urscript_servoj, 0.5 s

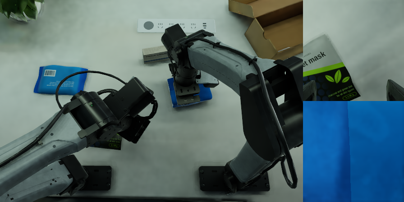R joints 27 104 66 -54 0 107, 272 -87 37, -3 -1 -100, -98 -18 3, 91. L joints -51 65 47 -57 -8 -16, 157 74 112, 26 -10 -96, -55 -83 -6, 76. Camera 2 2 717, 32 1 -95, 0 -100 -1
servoj([0.4760, 1.8151, 1.1509, -0.9339, -0.0086, 1.8707]) # right
rq_move(19) # right
servoj([-0.8854, 1.1351, 0.8116, -0.9955, -0.1358, -0.2737]) # left
rq_move(57) # left

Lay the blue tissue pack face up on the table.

servoj([0.1702, 1.5028, 1.1635, -1.1675, -0.1473, 1.0467]) # right
rq_move(126) # right
servoj([-1.0528, 1.0296, 0.5247, -0.1427, -0.2583, 0.6645]) # left
